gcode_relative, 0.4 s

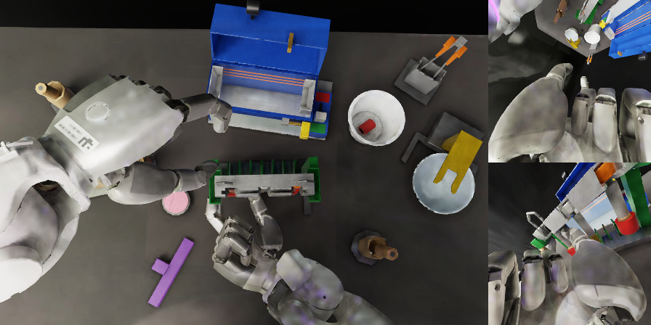R 378 39 107, 92 22 32, 23 -97 -1, 22, tips -51 -71 198, -48 -100 197, -29 -70 100, -9 -76 95, 9 -85 85. L 398 50 389, 4 -58 -82, 97 -18 18, 30, tips -47 77 194, -44 114 194, -23 78 97, -4 79 91, 17 85 83. Camera 302 11 866, 16 1 -99, 4 -100 -1

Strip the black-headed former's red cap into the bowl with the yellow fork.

T1 G91 G1 X5.5 Y1.0 Z-0.4 A0.1 B0.1 C-1.5 S24.0
T2 G91 G1 X0.0 Y0.0 Z0.0 A0.0 B0.0 C0.0 S32.0
